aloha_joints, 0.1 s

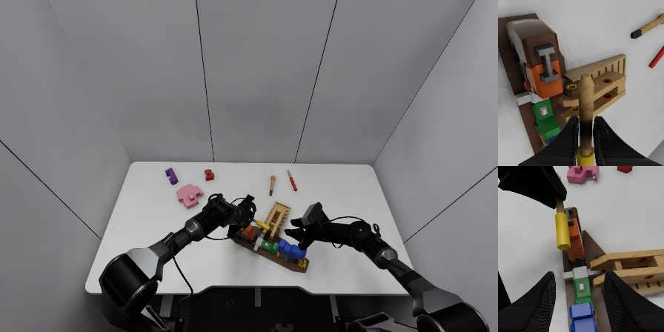R joints 17 76 -41 68 39 -85, 271 -96 211, 38 73 -57, 83 -54 -13, 34. L joints -37 91 -68 -2 39 -94, 316 43 186, 38 -37 -85, 73 -45 52, 9. Camera -101 59 970, 63 -2 -77, 0 -100 2
[-0.654, 1.589, -1.183, -0.033, 0.672, -1.643, 0.09, 0.296, 1.320, -0.716, 1.191, 0.673, -1.491, 0.34]

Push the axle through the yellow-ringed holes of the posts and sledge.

[-0.706, 1.619, -1.236, 0.015, 0.664, -1.651, 0.00, 0.287, 1.326, -0.729, 1.207, 0.702, -1.503, 0.33]
